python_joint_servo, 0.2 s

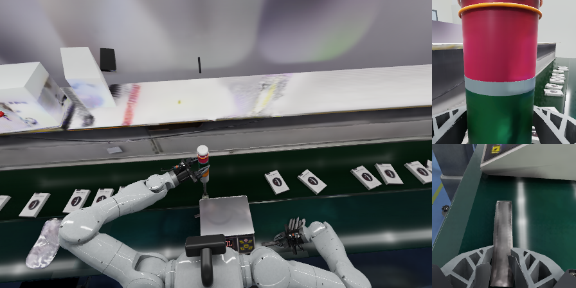R joints -157 -20 120 -88 32 -40 72, 154 -367 17, -2 77 -64, 100 3 0, 19. L joints 127 42 -118 -117 -112 -27 -16, 464 0 416, 47 -88 -4, -88 -47 -1, 51. Camera -74 -43 1198, 64 -2 -77, -7 -100 -3
right.servo_j([-2.732, -0.343, 2.094, -1.538, 0.556, -0.699, 1.261])
right.gripper.move(0.019)
left.servo_j([2.210, 0.741, -2.056, -2.040, -1.954, -0.472, -0.284])
left.gripper.move(0.051)

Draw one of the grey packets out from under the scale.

right.servo_j([-2.719, -0.321, 2.077, -1.505, 0.578, -0.718, 1.271])
right.gripper.move(0.000)
left.servo_j([2.196, 0.734, -2.045, -2.051, -1.948, -0.466, -0.274])
left.gripper.move(0.010)
